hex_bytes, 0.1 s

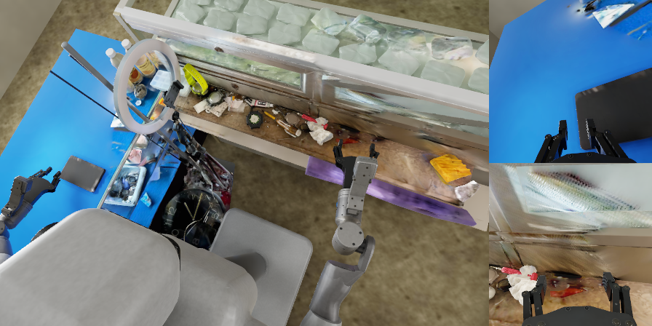R 162 770 246, 22 25 94, 97 -1 -22, 72. L -866 882 245, 19 47 86, 83 40 -40, 26. Camera 940, -17 95 26, 98 18 0

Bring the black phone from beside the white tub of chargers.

8008008008008008000007DE801813800800800A99
